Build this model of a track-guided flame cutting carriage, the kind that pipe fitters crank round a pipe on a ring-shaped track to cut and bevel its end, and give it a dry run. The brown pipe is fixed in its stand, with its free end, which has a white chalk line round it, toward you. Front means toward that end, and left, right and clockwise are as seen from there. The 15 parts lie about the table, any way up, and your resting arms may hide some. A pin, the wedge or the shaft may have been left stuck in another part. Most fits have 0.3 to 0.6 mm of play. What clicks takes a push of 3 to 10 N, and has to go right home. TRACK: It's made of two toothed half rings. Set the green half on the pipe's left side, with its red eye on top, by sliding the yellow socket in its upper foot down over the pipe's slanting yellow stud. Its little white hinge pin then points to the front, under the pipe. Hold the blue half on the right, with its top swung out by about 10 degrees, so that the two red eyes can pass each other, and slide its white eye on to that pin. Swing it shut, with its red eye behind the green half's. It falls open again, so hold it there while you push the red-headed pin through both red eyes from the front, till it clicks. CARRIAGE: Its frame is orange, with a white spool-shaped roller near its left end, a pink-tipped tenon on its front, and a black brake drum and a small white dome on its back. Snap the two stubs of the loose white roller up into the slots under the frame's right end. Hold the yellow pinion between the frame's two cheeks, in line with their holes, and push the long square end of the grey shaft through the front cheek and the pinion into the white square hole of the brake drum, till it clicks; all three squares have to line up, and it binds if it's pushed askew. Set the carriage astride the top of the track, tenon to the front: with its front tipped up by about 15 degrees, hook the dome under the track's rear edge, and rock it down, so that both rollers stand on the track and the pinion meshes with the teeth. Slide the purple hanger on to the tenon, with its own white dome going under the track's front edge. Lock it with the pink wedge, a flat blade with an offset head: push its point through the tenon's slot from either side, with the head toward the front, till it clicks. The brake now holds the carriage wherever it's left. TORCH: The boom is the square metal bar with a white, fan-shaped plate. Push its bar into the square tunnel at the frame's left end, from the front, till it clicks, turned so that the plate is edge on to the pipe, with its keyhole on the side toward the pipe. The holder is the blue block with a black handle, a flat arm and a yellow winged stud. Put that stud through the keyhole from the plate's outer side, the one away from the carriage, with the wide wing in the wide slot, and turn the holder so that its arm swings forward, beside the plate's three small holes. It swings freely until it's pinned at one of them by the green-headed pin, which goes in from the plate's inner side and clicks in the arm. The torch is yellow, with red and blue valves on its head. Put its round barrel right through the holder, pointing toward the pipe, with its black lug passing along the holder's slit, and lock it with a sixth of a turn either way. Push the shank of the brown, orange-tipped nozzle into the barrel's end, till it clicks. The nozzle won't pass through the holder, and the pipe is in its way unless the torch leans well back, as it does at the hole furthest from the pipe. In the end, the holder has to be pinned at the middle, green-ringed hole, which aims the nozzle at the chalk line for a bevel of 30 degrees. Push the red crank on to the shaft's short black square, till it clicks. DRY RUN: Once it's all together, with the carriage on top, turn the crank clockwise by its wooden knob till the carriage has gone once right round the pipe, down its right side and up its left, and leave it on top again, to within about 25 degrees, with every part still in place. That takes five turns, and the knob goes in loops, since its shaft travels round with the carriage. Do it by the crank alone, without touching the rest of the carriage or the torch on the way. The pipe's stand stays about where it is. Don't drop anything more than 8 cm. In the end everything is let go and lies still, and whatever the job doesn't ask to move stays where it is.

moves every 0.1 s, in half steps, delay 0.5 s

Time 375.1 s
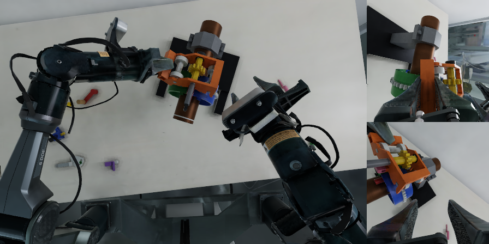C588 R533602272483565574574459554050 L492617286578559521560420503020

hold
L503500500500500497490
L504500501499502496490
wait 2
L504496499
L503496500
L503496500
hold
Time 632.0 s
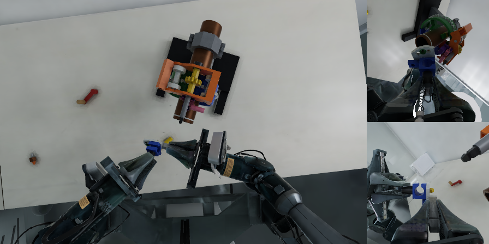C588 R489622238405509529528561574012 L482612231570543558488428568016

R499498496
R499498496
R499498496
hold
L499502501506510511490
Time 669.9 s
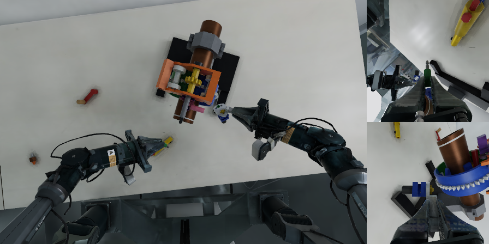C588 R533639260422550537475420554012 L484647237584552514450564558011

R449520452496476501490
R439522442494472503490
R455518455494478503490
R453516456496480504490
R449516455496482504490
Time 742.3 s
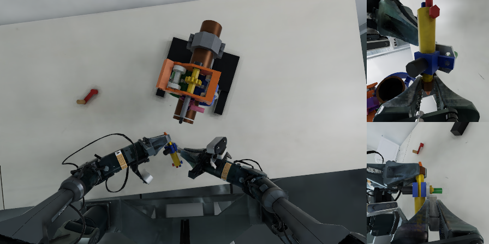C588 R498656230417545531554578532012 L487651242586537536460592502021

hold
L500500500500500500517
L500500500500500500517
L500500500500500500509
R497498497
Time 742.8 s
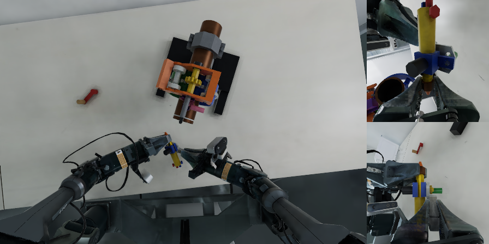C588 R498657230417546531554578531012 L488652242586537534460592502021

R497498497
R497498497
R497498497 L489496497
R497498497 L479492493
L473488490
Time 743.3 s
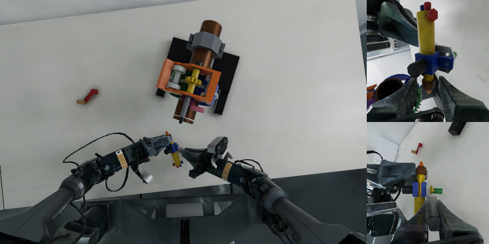C588 R499657230417546532555578531012 L488652242586537534460592502037

L475488486
L479490484
L484494487
L486494489
L484492487
L483490486
L483490486
L489492489
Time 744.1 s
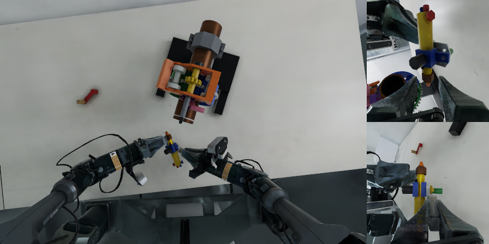C588 R499657230417546532555578531012 L484650241586538534459591502037

L494496492
L497496492
L497496492
L497498492
L497498494
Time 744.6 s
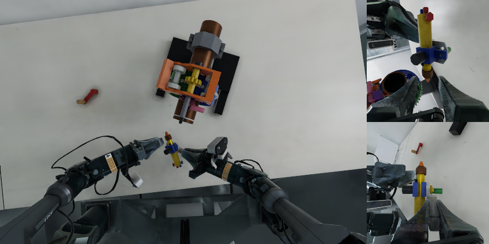C588 R499657230417546532555578531012 L481649240586538534459591502037

L499498496
hold
hold
hold
hold
hold
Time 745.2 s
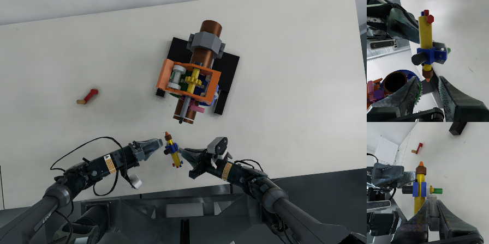C588 R499657230417546532555578531012 L480649239586537534460592502037

R518478496500498503490
R538456490499498507490
R548446486496498507490
R552446485504496501490
R554444483516494496490
R547456485517494494490
R527460493525494494490
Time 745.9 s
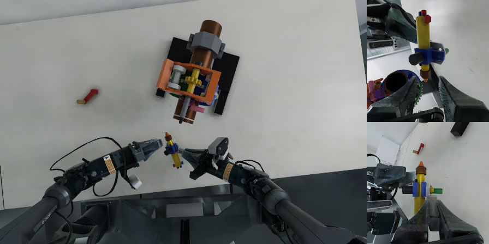C588 R500654229416544531553578532012 L480649239587537534460592502037

R510458501534494494490
R494448508541494496490
R483442511545492497490
R473430513547494501490
R466418517548496506490
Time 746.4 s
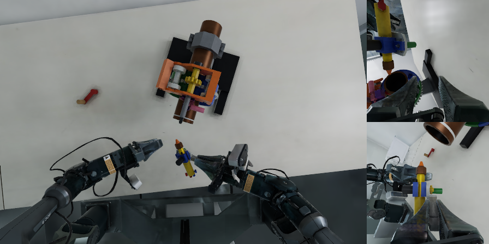C588 R509641226413539531550575543012 L480649239587537534460592502037

R475438517534500506490
R479434516524506510490
R480426511518510516490
R477410511518512518490
R484430513513510516490
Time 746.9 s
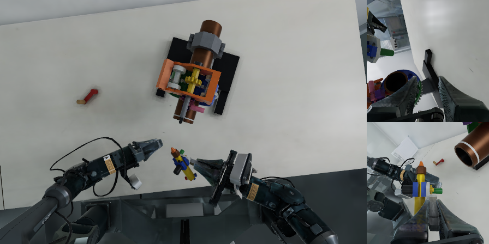C588 R506630225411531535546558567012 L480649239587537534460592502037

R492428511499512521490
R496422507484516530490
R497436506486514525490
R503440506477514528490
R507444504472514531490
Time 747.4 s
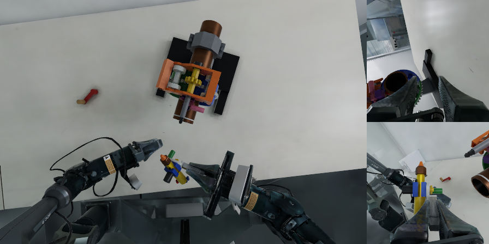C588 R502617226410518540544549575012 L480649239587537534460592502037

R511444500465512535490
R513444499462510535490
R513450496459508535490
R511456494458506534490
R513462493458506534490 L487494493
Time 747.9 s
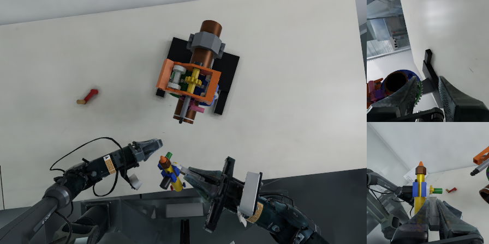C588 R501604226412506547541561568012 L480649239587537534460592502037

R511466492458504534490 L475488489
R511470492458502534490 L484462479496502496495
R510474490458500531490 L501440470493504490495
R506480494469500523490 L509448475493502490500
R503486494472500520490 L513446473492502489500
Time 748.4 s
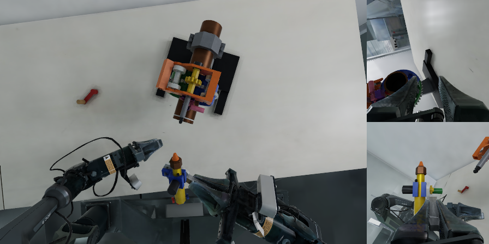C588 R503597224414500552530582549012 L480649239587537534460592502037

R503488494475498520490 L516438470492504489500
R504488493473498521490 L518428465490506487500
R503492494479498516490 L514450475492504492500
R501502496480498514490 L514446477493504490500
R501510496476498516490 L517434477494504489500
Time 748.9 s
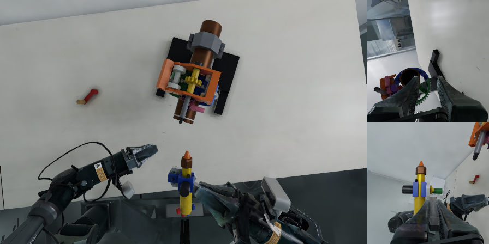C588 R506593221416497554512596524012 L478640235588534533464593502033

R503512494472498520490 L520420475494504486500
R501502496479500516490 L516440482494504489500
R499522496483498514490 L516438482496504487500
R496544496487496513490 L517430477496504487500
R494558494489496511490 L518422476494504486500
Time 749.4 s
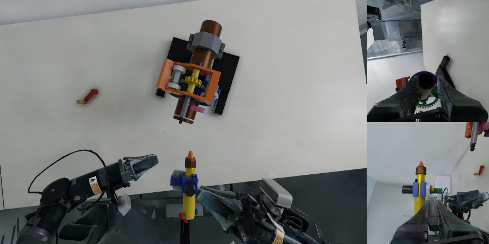C588 R506593219416496553500600508012 L481627229591528529471596497033

R492548494492496508490 L516438482494504489500
R493522496496496507490 L513448487496502490500
R494502500 L511452489497502492500
R494496500 L510454490499502493500
R496496501 L510460493499502493500
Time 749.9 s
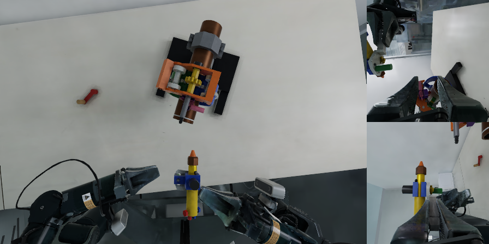C588 R507599218415496553491599494012 L484614223594521526480598494033

R496498504 L507466496
R496500504 L506470497500500494500
R499498504 L506472497
R499498504 L507472499499500496500
L506472500
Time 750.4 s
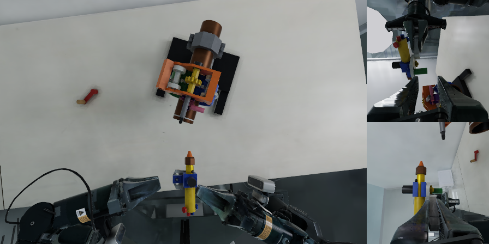C588 R506604216414495551489599490012 L486605220596516524486599492033

L506474503
L504482504
R500496500 L501488507
L501490510
L501490510
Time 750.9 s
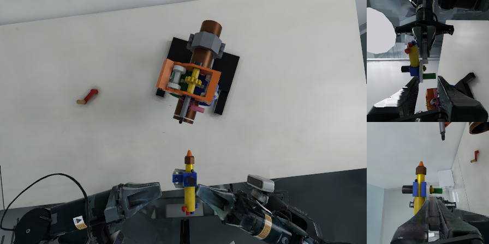C588 R506605217414495551489599490012 L487601218597514522488599490033

L501490510
L501490510
L500492508
L500494506
hold
hold
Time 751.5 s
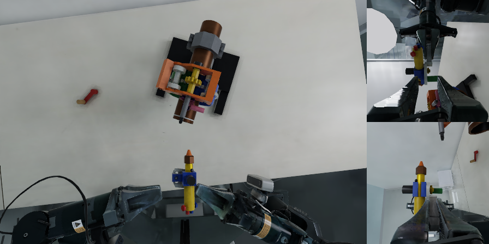C588 R506605217414496551489599490012 L487599217597513522489599490033

hold
hold
L503500494
L504498490
L514500494
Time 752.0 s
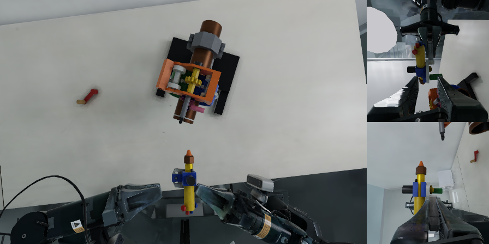C588 R506605217414495551489599490012 L488598218596513523489599491033

L523502500
L518502504
L518502510
L518502510
L516504510
L514504511
L516504510
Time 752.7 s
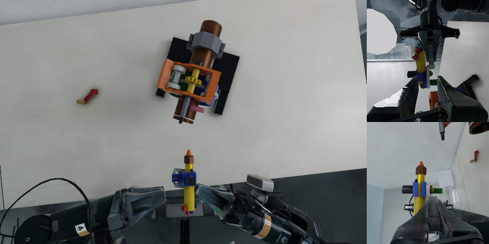C588 R506605217414495551489599490012 L490598216597513522488599491033

L517502509
L514504509
L511502508
L508502508
L507502507
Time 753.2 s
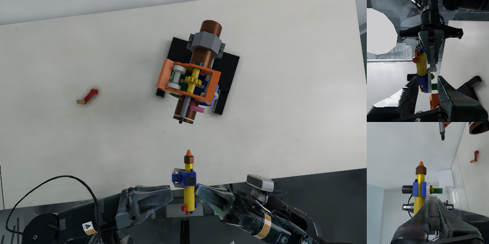C588 R506605217414495551489599490012 L493598217597513523489599491033

L506502506
L504502504
L501502504
L501502504
L501502504499500499468
